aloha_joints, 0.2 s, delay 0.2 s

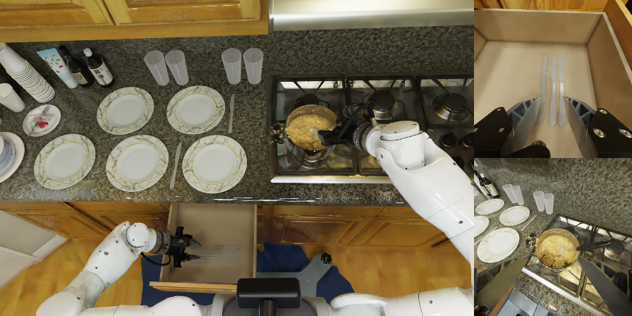R joints 78 -38 -64 -103 132 46 -5, 528 -216 310, 65 28 -70, 39 -92 0, 84. L joints 6 1 31 -104 -28 -8 -52, 259 256 -123, 1 -59 -81, -100 -2 0, 39. Camera 0 6 1144, 46 7 -88, 0 -100 -8
[0.097, 0.019, 0.543, -1.819, -0.481, -0.138, -0.902, 0.47, 1.367, -0.664, -1.115, -1.799, 2.299, 0.800, -0.087, 1.00]

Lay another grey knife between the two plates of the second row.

[0.120, -0.010, 0.566, -1.799, -0.478, -0.158, -0.858, 0.47, 1.367, -0.664, -1.115, -1.799, 2.299, 0.800, -0.087, 1.00]
